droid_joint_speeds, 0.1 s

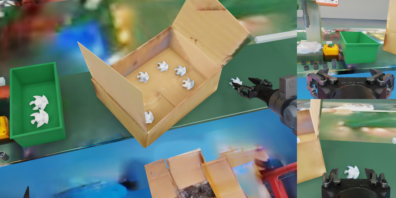R joints -3 15 -56 65 85 -3 -14, 615 -600 53, 81 6 -58, 8 -100 1, 68. L joints 99 -81 -35 -127 -10 15 8, 411 203 74, 94 -16 -31, -16 -99 3, 103. Camera 157 -76 850, 49 -18 -85, -25 -97 6

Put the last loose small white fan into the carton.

[0.01, -0.03, 0.01, 0.04, -0.01, -0.02, 0.02, 0.34, 0.00, 0.00, 0.00, 0.00, 0.00, 0.00, 0.00, 0.00]
